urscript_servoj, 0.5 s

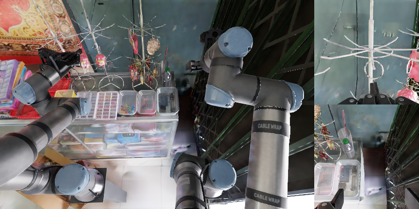R joints 75 -127 112 -104 -82 -14, 377 -232 429, 50 0 -87, 0 -100 0, 88. L joints 87 -96 135 -209 -112 4, 526 311 401, 89 -42 -16, -43 -91 0, 1. Camera -119 -30 985, 51 -2 -86, -3 -100 0
servoj([1.3006, -2.2086, 1.9486, -1.8166, -1.4360, -0.2375]) # right
rq_move(0) # right
servoj([1.5127, -1.6670, 2.3551, -3.6548, -1.9485, 0.0642]) # left
rq_move(251) # left

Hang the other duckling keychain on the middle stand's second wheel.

servoj([1.5073, -1.6435, 2.3496, -3.6783, -1.9440, 0.0566]) # left
rq_move(175) # left
